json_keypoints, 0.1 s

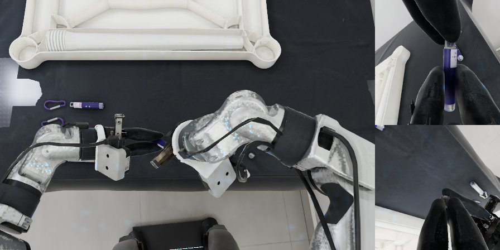R 269 -8 137, 15 33 -93, -66 73 15, 3. L 285 19 113, 2 -94 -35, -81 20 -55, 12. Camera 149 -8 719, 26 -5 -96, -11 -99 3
{"right": {"points": [250.6, -47.7, 248.6, 276.6, -15.9, 135.3, 261.7, 0.7, 138.8]}, "left": {"points": [283.6, 131.2, 155.0, 272.6, 22.1, 103.8, 298.3, 15.8, 121.4]}}

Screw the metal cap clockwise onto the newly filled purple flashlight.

{"right": {"points": [259.5, -58.0, 245.3, 275.3, -15.7, 133.7, 264.3, -0.1, 139.8]}, "left": {"points": [283.9, 131.8, 154.2, 277.4, 21.5, 106.2, 293.5, 17.6, 117.3]}}
